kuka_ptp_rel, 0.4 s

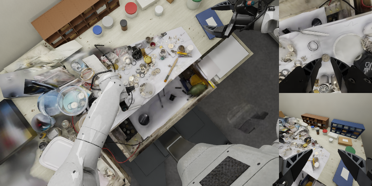R joints 12 28 -35 -113 59 12 23, 367 -404 233, 76 32 -57, 41 -91 2, 80. L joints 33 -66 -1 -79 47 -42 -64, 390 61 18, 0 0 -100, 25 97 0, 37. Camera 262 51 895, 9 -8 -99, -64 -77 0

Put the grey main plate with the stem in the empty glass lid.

L: PTP_REL {A1 -0.76, A2 -0.27, A3 1.55, A4 0.50, A5 -0.20, A6 0.61, A7 1.25}
L: GRIP(36.0)
